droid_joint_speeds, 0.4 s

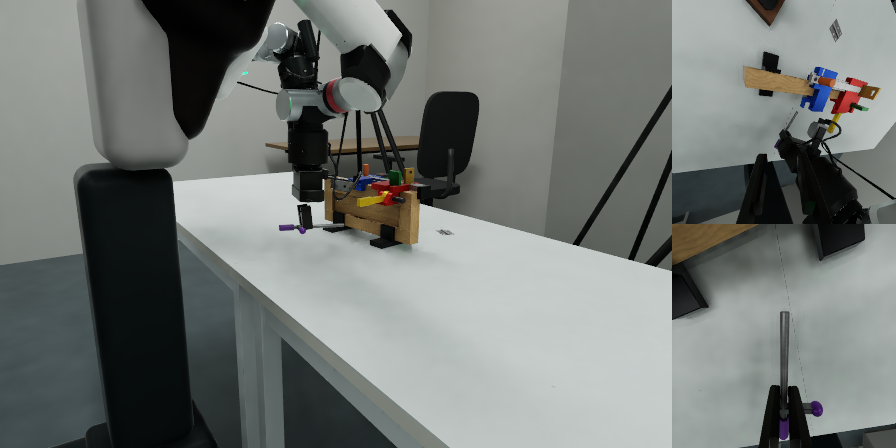R joints -73 -17 80 -90 -49 80 20, 196 49 56, 14 -4 -99, -21 -98 1, 7. L joints -38 72 -25 -128 76 72 13, 283 168 230, 26 -34 -91, 37 -83 41, 27. Camera -296 -916 328, 49 83 -25, 86 -51 0

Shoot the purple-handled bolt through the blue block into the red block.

[0.24, -0.57, -0.37, -0.64, -0.13, 0.08, 0.66, 1.00, -0.46, -0.68, -0.51, 0.11, -0.56, 0.27, -0.49, 0.47]
